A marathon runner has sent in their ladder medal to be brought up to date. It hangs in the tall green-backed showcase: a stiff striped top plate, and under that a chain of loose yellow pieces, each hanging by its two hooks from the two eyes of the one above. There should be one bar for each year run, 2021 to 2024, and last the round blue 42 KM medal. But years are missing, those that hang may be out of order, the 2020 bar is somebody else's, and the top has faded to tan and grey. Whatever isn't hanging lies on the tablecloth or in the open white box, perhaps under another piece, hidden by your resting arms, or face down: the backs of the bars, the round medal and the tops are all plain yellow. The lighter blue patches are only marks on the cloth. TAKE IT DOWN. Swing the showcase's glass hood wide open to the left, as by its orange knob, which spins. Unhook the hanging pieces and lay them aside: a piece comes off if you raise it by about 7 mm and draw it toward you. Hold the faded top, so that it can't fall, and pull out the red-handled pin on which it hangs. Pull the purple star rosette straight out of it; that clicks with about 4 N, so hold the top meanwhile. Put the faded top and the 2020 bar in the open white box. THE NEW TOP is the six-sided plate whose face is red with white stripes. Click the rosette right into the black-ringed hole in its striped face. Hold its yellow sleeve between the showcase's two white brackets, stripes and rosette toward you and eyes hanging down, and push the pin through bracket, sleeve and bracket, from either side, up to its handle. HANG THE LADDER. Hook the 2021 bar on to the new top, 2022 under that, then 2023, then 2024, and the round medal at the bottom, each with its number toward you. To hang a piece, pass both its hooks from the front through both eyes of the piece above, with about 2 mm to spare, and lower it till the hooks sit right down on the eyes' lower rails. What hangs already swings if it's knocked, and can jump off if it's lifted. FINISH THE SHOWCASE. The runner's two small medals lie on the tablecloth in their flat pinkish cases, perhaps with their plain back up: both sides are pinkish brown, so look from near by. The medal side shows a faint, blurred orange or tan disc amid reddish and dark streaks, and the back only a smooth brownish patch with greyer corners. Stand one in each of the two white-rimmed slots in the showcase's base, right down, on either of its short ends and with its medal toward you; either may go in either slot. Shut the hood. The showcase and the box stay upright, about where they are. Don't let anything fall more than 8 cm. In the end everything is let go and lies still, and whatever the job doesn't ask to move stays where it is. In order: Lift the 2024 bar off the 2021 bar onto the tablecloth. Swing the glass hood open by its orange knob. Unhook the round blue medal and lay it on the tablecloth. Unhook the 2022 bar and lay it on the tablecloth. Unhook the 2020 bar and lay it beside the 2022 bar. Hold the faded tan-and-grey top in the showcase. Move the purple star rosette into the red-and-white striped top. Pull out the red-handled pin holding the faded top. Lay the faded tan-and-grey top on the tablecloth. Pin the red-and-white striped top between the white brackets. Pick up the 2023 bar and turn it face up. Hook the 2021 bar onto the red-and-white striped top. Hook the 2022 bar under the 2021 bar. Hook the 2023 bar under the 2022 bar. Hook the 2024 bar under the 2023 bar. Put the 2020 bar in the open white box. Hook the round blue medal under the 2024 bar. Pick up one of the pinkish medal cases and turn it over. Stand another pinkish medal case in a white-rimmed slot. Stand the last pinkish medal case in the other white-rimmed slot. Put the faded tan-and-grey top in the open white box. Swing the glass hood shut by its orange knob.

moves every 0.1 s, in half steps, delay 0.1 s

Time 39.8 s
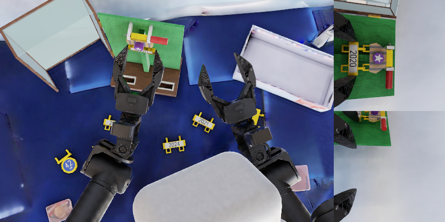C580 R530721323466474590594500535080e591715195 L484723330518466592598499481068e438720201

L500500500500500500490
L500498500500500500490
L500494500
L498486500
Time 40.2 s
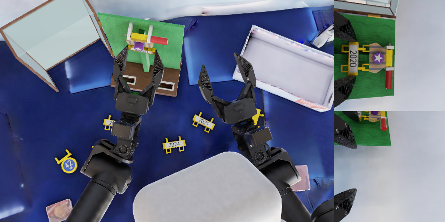C580 R530721323466474590594500535080e591715195 L484723330518466592598499481068e438720201

L498488500
L496496499
hold
hold
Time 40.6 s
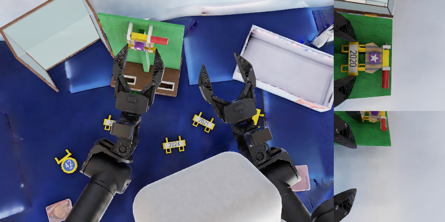C580 R530721323466474590594500535080e591715195 L484721330518466592598499481068e438720200

hold
hold
L496504501
L496504501
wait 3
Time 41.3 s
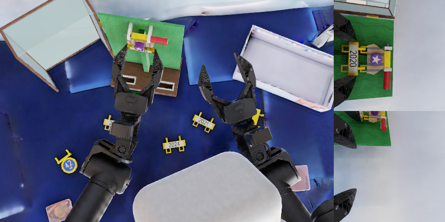C580 R530721323466474590594500535080e591715195 L483722330518466592598499481068e438720200

hold
L500498500500498500490
L500498498
L502498496
L502500496
L501500494
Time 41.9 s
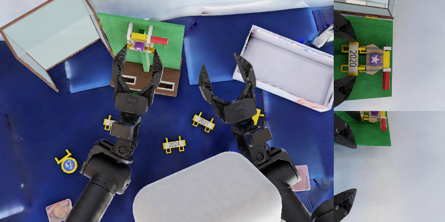C580 R530721323466474590594500535080e591715195 L483721330517466592598499481068e437720200

L499500492
L499500492e488496500
L497500492e486496502
L503498494
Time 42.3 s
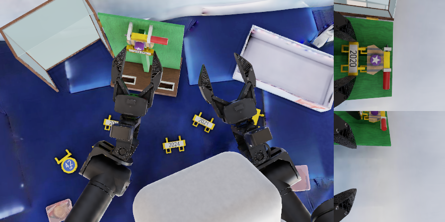C580 R530721323466474590594500535080e591715195 L483722329517466593598499482068e436720199

L502498496
hold
hold
L497498477500498498490
L494498455
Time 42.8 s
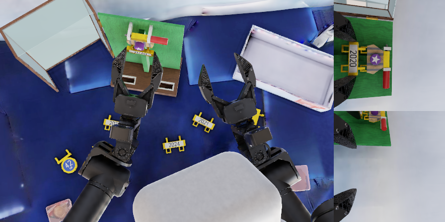C580 R530721323466474590594500535080e591715195 L483721328517466593598499482068e435719198

L494526437479498503490
L493550429459498509490
L500566434442500511490
L507576448434500512490
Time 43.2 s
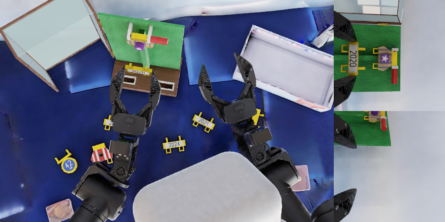C580 R530721323466474590594500535080e591715195 L481730316516488598599500484068e428715186

L508572455432502514490e475476462
L508570457432502514490e498494488
L503568460432500514490
L504562468436500512490
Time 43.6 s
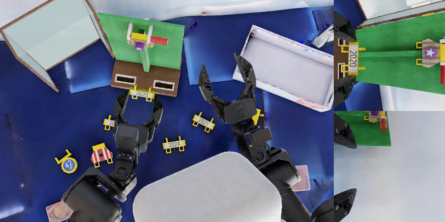C580 R530721323466474590594500535080e591715195 L483750306515541590599501483068e423711180

L502526488465500508490
L501528490463498509490
L502570468438500512490
L505576474434500512490
